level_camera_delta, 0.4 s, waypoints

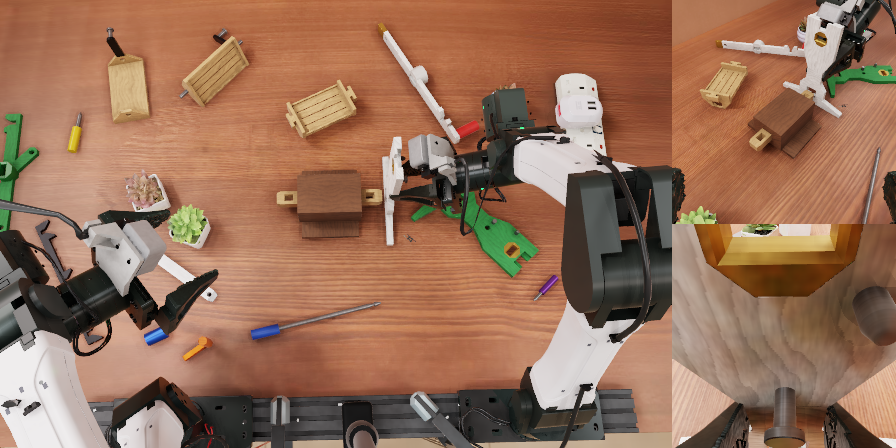R 86 806 313, -91 41 -2, -3 -1 100, 34. L -187 644 171, 70 41 58, 64 1 -77, 91. Camera 880, -1 95 30, 100 1 0

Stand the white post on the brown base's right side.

R497501498499500501466 L500500500
